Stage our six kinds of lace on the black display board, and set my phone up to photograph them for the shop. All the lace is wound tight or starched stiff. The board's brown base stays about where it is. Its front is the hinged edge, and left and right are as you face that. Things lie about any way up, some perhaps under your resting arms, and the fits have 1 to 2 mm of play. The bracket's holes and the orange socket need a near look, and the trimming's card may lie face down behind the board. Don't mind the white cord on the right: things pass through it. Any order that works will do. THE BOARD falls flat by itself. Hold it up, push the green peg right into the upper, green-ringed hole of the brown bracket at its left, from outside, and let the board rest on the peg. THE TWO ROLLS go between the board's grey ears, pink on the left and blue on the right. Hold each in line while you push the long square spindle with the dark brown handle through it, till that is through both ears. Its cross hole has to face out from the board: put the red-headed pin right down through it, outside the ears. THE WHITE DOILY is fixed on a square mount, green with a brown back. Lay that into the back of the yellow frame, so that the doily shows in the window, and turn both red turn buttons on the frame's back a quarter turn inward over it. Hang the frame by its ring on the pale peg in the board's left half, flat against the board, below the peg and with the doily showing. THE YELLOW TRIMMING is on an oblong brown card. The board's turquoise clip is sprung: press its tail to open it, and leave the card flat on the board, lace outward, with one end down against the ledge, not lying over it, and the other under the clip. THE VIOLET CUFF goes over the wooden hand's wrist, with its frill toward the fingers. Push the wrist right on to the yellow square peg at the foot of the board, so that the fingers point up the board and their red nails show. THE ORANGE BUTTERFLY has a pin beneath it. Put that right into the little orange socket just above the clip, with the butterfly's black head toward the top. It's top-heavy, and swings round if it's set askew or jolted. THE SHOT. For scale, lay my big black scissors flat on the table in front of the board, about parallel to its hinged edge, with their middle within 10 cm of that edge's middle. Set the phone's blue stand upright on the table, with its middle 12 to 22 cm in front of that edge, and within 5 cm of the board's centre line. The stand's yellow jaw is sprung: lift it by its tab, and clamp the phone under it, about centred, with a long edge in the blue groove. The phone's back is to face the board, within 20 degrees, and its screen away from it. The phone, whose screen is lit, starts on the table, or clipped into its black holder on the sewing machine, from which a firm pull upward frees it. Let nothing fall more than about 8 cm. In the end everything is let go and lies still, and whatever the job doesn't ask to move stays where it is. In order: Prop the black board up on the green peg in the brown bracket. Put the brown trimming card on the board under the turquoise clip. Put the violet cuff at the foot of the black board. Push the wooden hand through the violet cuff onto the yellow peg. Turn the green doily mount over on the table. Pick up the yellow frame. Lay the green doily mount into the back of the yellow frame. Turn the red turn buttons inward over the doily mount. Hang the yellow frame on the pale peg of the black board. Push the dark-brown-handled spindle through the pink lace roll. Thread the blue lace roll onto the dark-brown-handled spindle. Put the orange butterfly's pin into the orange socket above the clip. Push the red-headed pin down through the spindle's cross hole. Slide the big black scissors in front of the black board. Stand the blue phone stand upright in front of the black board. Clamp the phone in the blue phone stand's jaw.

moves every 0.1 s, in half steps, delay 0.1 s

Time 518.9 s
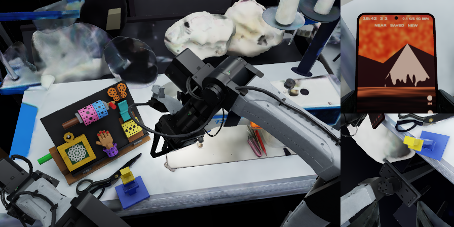C555 R495639324440576474556562554038 L407692316460588526540491591074

R503466514500480526500 L495480510506500504490
R498476506498482520500 L495486508
R490488505497484518500 L495490508
R487494509497484518500 L496492506
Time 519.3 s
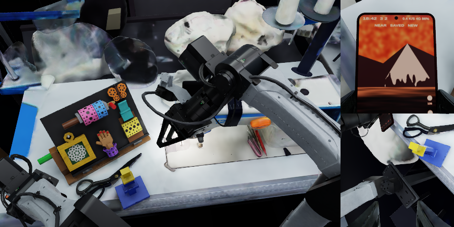C555 R498633327435571474547565560038 L407691316459587528539489591074

R485496515499486518500 L496492506
R483496517499486518500 L496492506
R479500510497488514500 L496492506
R475504506495490512500 L496492504
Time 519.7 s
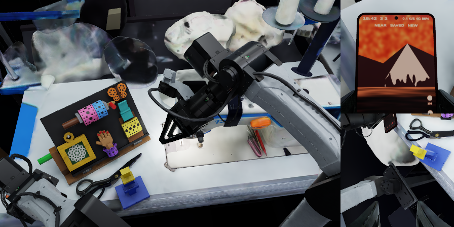C555 R499632328433569473542565563038 L407690317459587528540489591074

R474508502495492510500 L496496502
R474510502495494508500
R474514502495494508500
R474516500494494506500
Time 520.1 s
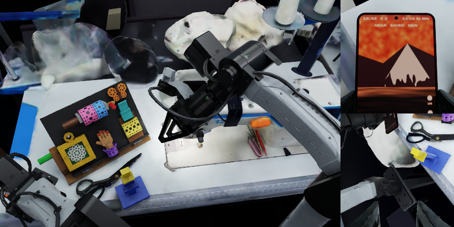C555 R498632329432568474540565564038 L407690317459586528540489591074

R476516498494494506500
R478514498494496506500
R480514498492496505500
R480512498492496505500
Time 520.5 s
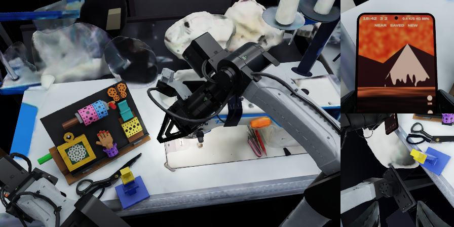C555 R497633329432568474540565565038 L407690317459586528540489591074

R480508496494496506500
R482508497494496504500
R486508497494496504500
R492506501
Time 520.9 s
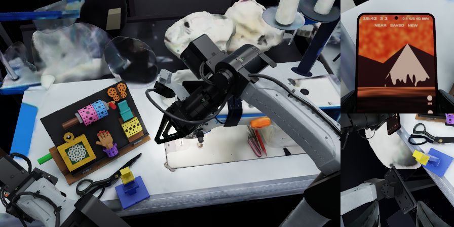C555 R496633329431566472538566565038 L407690317459586528540489591074

R496506502
hold
hold
hold
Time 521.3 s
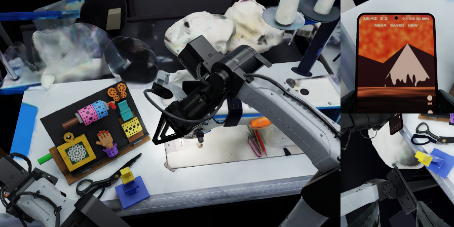C555 R495634329430565470536568563038 L407690317459586528540489591074

hold
L516488503506498500490
L530476504510498499490
L559456509520498496490
L588448509525498490490
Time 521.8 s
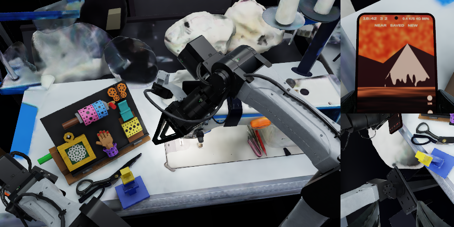C555 R495634329430565470536568563038 L407686318456584532540486591074

L610454509528498482490
L620464508526498474490
L620474506522498470490
L618478505521498468490
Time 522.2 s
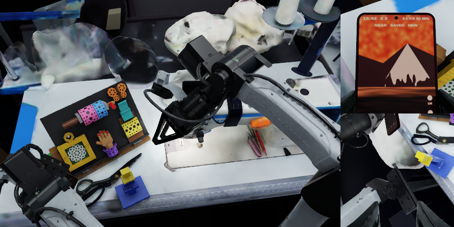C555 R495634329430565470536568563038 L418672322455576546542473586074

L614474507521500468490
L610466509521500468490
L606458510522498470490
L603448512524498472490
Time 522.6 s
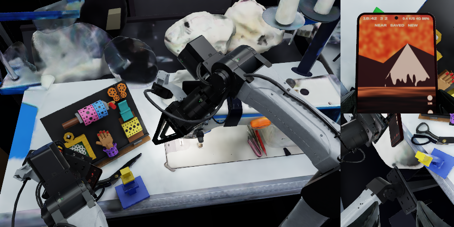C555 R495634329430565470536568564038 L438664326467573560542455578074

L598448510522498472490
L592448505520494472490
L586448505520494472490
L584450505518492471490
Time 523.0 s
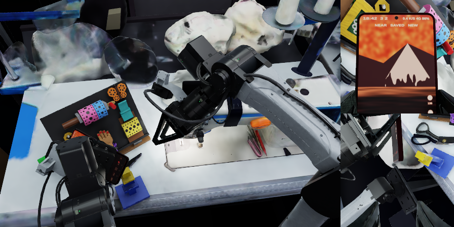C555 R495634329430565470536568564038 L457652329481565574542438566074

L562460501514490473490
L542466499512486479490
L510482499505482486490
L494494498502482494490
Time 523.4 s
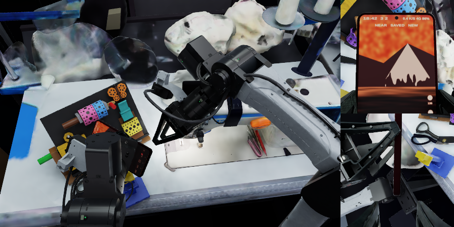C555 R495634329430565470536568564038 L471645331492560580536427558074

L484502497500484498490
L484504499498488500490
L486504499498490502490
L490504499498492502490
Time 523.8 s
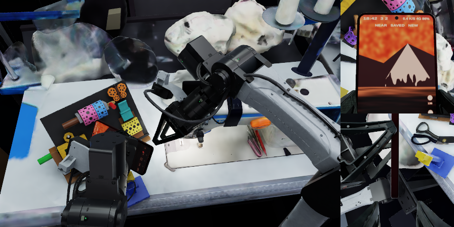C555 R495634329430565470536568564038 L471644330490559580531426559074

L492504499498494502490
L494504500
L498504500
hold
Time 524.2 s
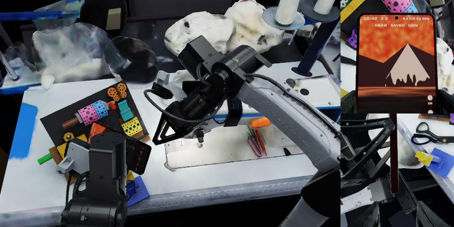C555 R495634329430565470536568564038 L469644330487559580530426560074

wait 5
R494504498
R488510495
R482514495
R477512492
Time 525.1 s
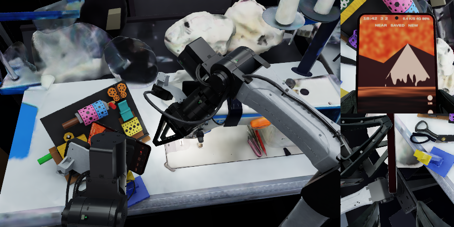C555 R495636328431566469537568563038 L469645330487560579530426561074

R472506494
R472504494506502504500
R472504496506502504500
R474504494506502504500
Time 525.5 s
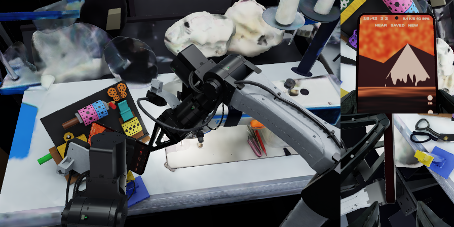C555 R492639327432566469537568563038 L469645330487560579530426561074

R480494498506504506500
R482494499506504506500
R482492497506504506500
R482490495506502506500
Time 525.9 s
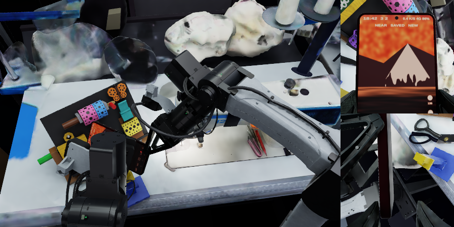C555 R489642327432567469538568563038 L469645330487560579530426561074

R483488493505502508500
R482486495507502509500
R483488493507502507500
R486482495507502509500
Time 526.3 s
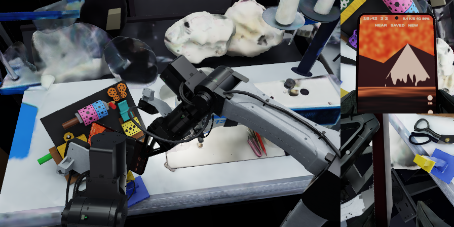C555 R487644326432567470538567563038 L469645330487560579530426561074

R490478497505502508500
R494478498505502508500
R496474498505500508500
R496474498506500506500
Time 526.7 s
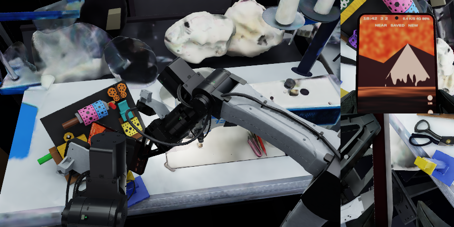C555 R486645326432567470538567563038 L469645330487560579530426561074

R498476496506500506500
R498476496506500506500
R498478498506500506500
R496486500
R496494502
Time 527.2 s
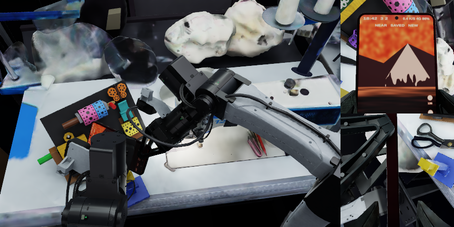C555 R486642325430566472537567565038 L469645330487560579530426561074

R496498502
R498500502
hold
hold
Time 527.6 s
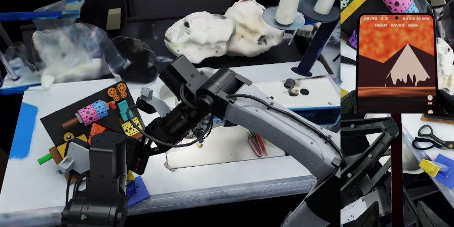C555 R486642325430566472536567565038 L469645330487560579530426561074

hold
R498502502498500500462
R498502502498500500462
R500502502498500500483
R498502502500500500492
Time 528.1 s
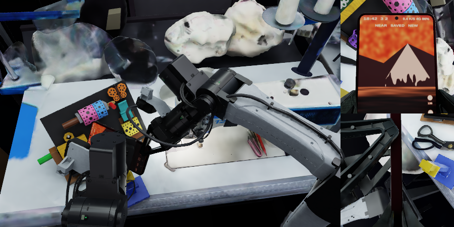C555 R486642325430565472537567565008 L469645330487560579530426560074

R500502502500500500492
R500502502500500500492
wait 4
R496496500500498502492
R494488500502498506492 L500502500
R496490500 L500502500498500500525
R496492500 L500502500498500500525
R496494500502498504492 L501494488498500500518
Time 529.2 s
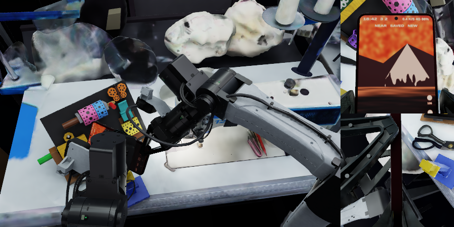C555 R486642325430565472537567565009 L469645330487560579530426560089

R496494500 L504488476
R496494500 L505480466
R496494500 L499476462
R498492500 L493482461496494500500
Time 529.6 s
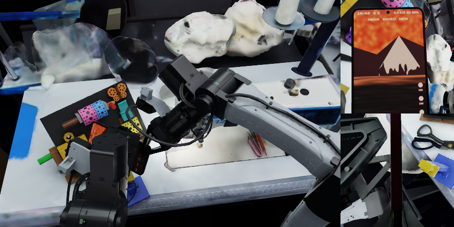C555 R485642325430566472537567565009 L471642329490558581532425558098

R498492500 L491492465494492500500
R498492498 L493498467492494501500
R498492498 L492498469492492501500
R498494498 L490496469494492500500
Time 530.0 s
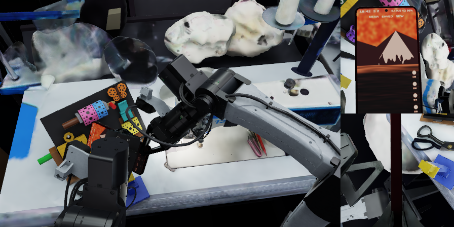C555 R485642325430566472536567565009 L472639325490558581532425558098

R500494498 L488494469496492500500
R500496496 L486498475496492500500
R502496496498500500492 L488500479496492500500
R502498494 L489504485494492502500
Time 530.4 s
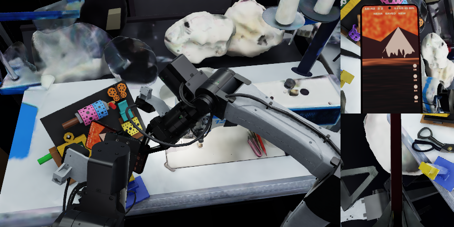C555 R485642326429565473536566566009 L472638323490558581532425558098

R502498496 L489504487494494502500
R502498496 L489502487496494500500
R502498496 L489504489496494500500
R502498496 L493504489496494500500
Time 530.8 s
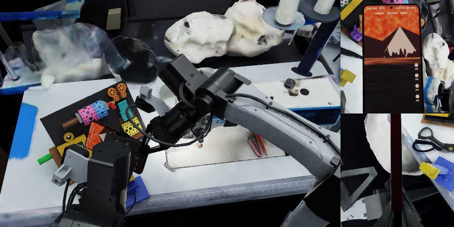C555 R485642326429565472535567566009 L472638322489559580532426559098

L495502492
L496500496
hold
hold
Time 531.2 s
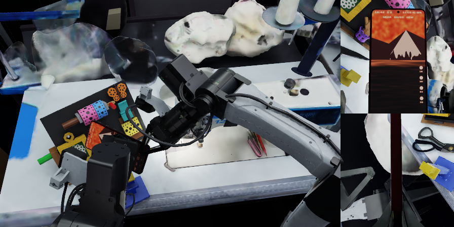C555 R485642325429565472535567566009 L471638321487560579530426561098

hold
hold
hold
hold
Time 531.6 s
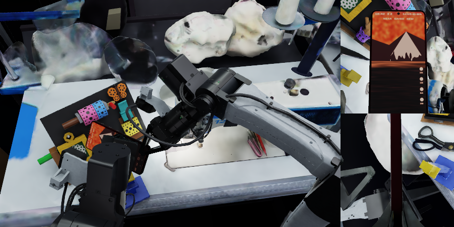C555 R485641325429565472536567565009 L471638321487560579530426561098

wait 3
R506514498506494498492
R510528497512488499492
R523548492522478498492
R529564490532470499492
R527570492540464501492
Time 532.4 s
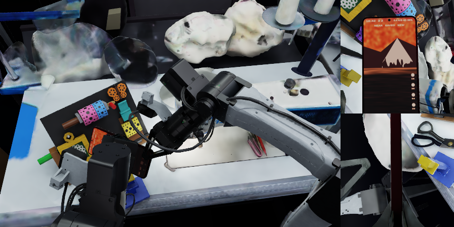C555 R487645323432567470532564569009 L471638321487560579530426561098

R524568496548462502492
R516564499550460504492 L498504502496500494460
R510560501552458504492 L496510502493498487460
R502556500552458504492 L496520500486498475460
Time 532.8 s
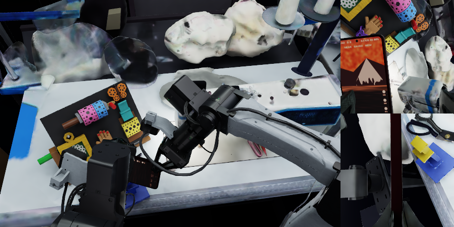C555 R492655320437571469518552583009 L470639321487561578528426562069

R498556502552458502492 L502528500479502464481
R496554502552458502492 L508532499475504456490
R496552502552460502492 L516536497474510450500
R498552504550460500492 L524536496474514446500
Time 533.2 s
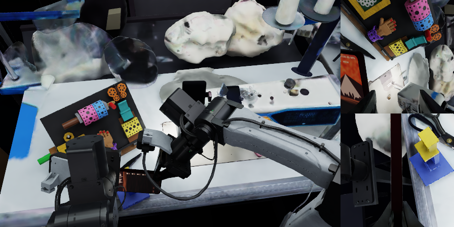C555 R491662318442576472498534594009 L465642322489569571510430570040

R500550506550460500492 L527534494476514446500
R505546508550462500492 L529532492478512444500
R509548511550462500492 L527530492478510444500
R515546511550462500492 L525528490480508444500
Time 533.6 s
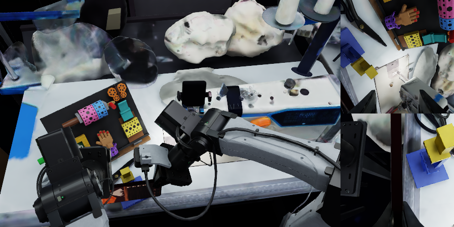C555 R491668316446580476481516597009 L464647322504579562494438579040

R515542515550460500492 L523524490480506444500
R508544531544466499492 L523522490480504444500
R498546546538472499492 L521518490480502444500
R492540546528482498492 L521518490480500444500
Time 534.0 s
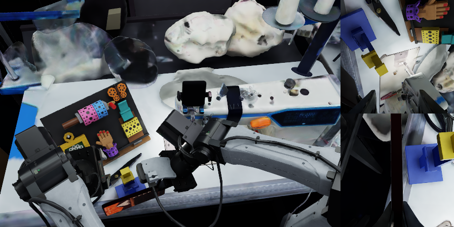C555 R493673316448584483461495592009 L463654322526583550477455586040

R493538538516490495492 L519516489480498444500
R495538532509496493492 L519514489481496442500
R496534528504498494492 L519510489481494442500
R494530528504500494492 L519510491481494442500
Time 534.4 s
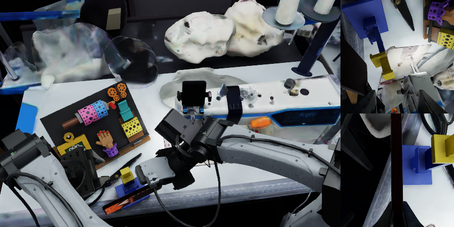C555 R492675319448584486454487588009 L461660322544580540466474590040

R492526527 L519510491479492442500
R492522523 L527510494482492450500
R494518520 L532506497487492459500
R494514520 L538502499491494465500
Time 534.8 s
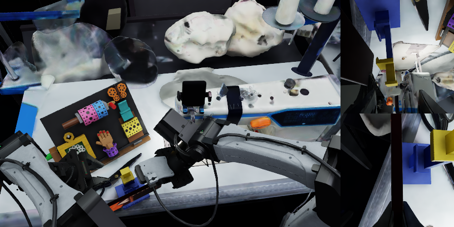C555 R491677321449585486453487587009 L460665322559574533460491591040

R495512518 L540504497491494467500
R495512518 L534502497490494471500
R497512518 L532500497494492475500
R499512516 L530498498496492480500
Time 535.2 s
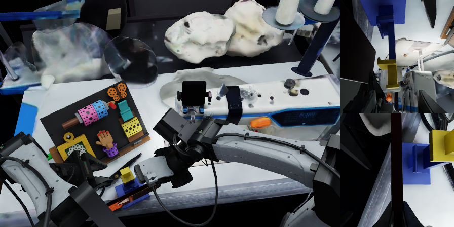C555 R491678321449585486453486587009 L462666323564570532459495591040

R501510512 L532498499496494480500
R502506506 L532498501495494482500
L532496501497494482500
L532498499497492482500
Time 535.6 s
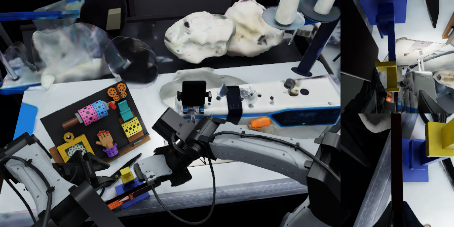C555 R491679323450586487454486588009 L464668323565569532459496591040

L528494496497492484500
L525490494497494484500
L523488494497494486500
L523488494497494484500
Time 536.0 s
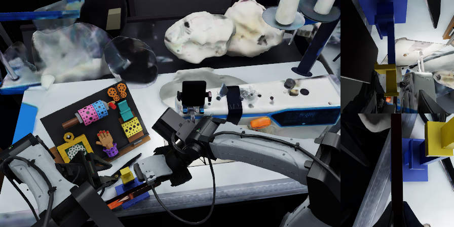C555 R491679323450586487454486588009 L464669324565569532458497591040

L523488494497494484500
L525488492497494484500
L523488492495496486500
L517490491495496488500
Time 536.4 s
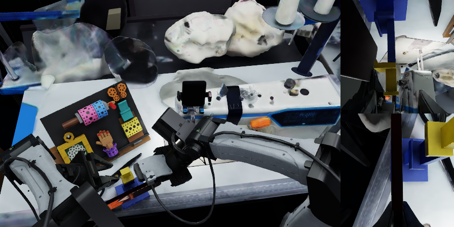C555 R491679323450586487454486588009 L465668324566567534457497590040

L513492493497498492500
L506496494
L504498496
hold
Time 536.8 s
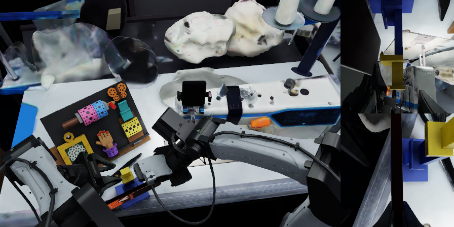C555 R491679323450586487454486588009 L467667323569564533456500590040

hold
hold
L504508502
L509512507
L513518511
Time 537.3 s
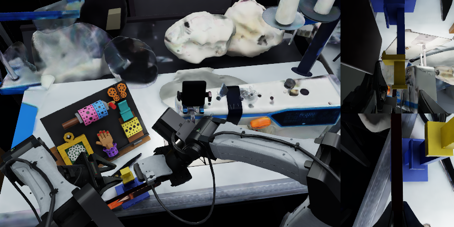C555 R491679323450586487454486588009 L468667323569564533456502590040

L511520517
L508518521506500504500
L504518520506498506500
L502514520507498507500
